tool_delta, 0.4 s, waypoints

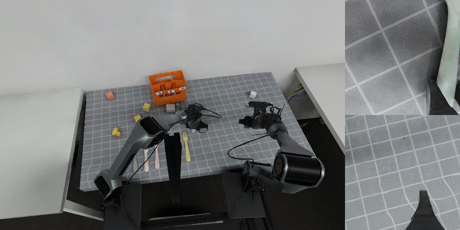R 354 825 473, 4 88 47, 100 0 -8, 37. L 100 957 522, 10 98 20, 96 -4 -29, 20. Camera 970, -2 85 53, 100 2 0

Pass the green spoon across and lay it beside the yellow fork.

R501498500500499502507 L500500496500499501480
